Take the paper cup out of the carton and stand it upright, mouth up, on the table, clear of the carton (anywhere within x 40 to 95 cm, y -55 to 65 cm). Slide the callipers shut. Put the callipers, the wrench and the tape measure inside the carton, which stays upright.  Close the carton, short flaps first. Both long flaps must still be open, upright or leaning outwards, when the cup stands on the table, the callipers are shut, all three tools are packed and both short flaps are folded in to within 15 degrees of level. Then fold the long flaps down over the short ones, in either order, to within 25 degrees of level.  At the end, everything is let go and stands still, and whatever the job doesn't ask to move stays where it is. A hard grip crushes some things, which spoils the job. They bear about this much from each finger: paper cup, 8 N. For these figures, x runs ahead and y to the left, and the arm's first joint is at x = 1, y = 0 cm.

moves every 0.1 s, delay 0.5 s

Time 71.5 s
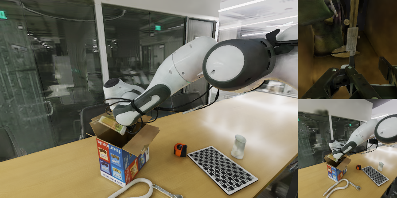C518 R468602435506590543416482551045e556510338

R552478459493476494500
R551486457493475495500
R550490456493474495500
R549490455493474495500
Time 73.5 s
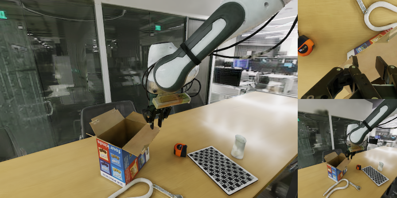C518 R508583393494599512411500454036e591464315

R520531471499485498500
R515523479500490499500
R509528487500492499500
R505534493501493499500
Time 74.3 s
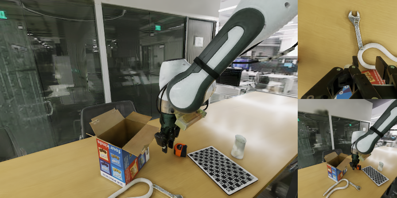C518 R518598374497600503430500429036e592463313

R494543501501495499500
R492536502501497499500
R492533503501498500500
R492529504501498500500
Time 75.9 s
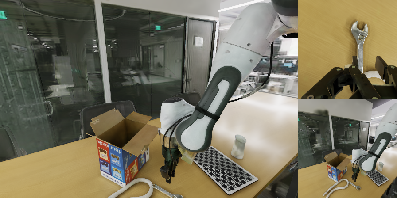C518 R521632372500600497445498416036e586479335

R495499504503500500500
R496499502
R497499500
hold
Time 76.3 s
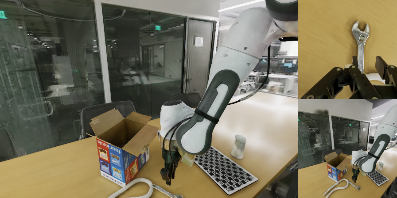C518 R521634372500600497447498416036e585481336

hold
hold
hold
hold
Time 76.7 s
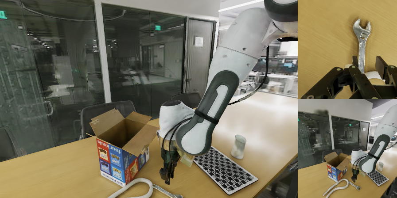C518 R519634373500600499447499415036e584481336

hold
hold
R500514499
R499527499500499500500
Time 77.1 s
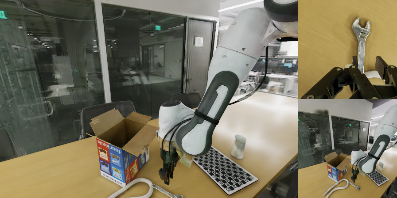C518 R519634373500600500446500416036e583481336

R498529498
R496534497
R494534498499499500500
R494531500
R495526500
R495522501
R496519501
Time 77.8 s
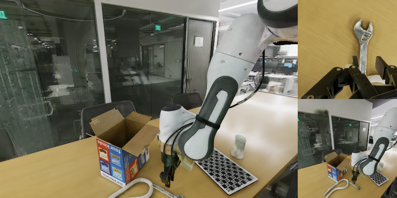C518 R520640372500600500447500415036e581484338

R497516502
R497515501
R498511501
R498511500
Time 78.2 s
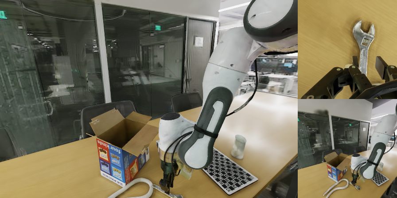C518 R519648372501600500448500415036e578490341

R498511500
R498512500
R498510500
R498508500
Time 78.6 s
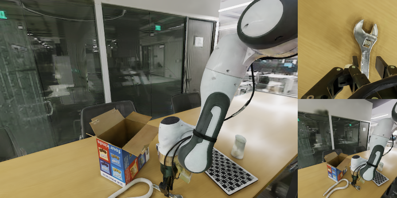C518 R519651372501600500448500415036e576493342

R498506500
R498504500
R498503499
R499502499
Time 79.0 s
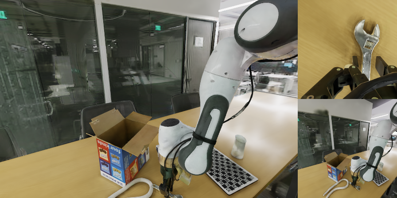C518 R519653372501600500448500415036e575494343

hold
hold
hold
hold
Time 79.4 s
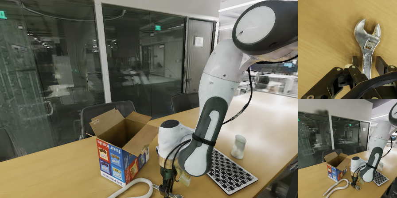C518 R519654372501600500448500415036e575495343

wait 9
R500500500500499500464
R500500500500499500464
R500500500500499500467
R500500500500500500476
R501500500500500500484
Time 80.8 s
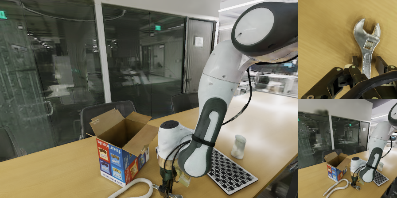C518 R519655372501600500448500415036e575496343

R501500500500500500484
R500500500500500500484
hold
hold
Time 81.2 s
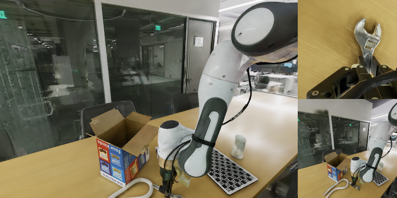C518 R518655372500600500448500415016e575495343

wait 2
R500484500
R500469500
R501445500
R503426498
R509414496499495498490
R513409494499489498490
R516419491500482497490
R518432490500477497490
R517443489500474497490
